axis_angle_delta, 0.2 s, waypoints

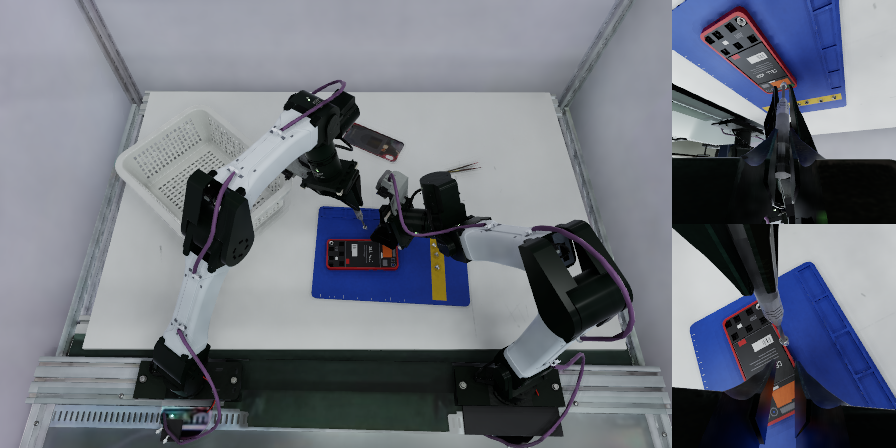R 309 -58 58, 35 78 -52, 85 -50 -18, 23. L 334 -7 132, -13 -23 -96, 91 -42 -2, 14. Camera -157 15 946, 48 1 -88, 2 -100 -1

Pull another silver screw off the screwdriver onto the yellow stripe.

right position: 1.1 1.5 1.4; rotation: 0.11 -0.96 0.26 10.2; gripper: 2.3
left position: 0.1 0.0 -0.1; rotation: 0.39 -0.57 0.72 0.2; gripper: 0.0
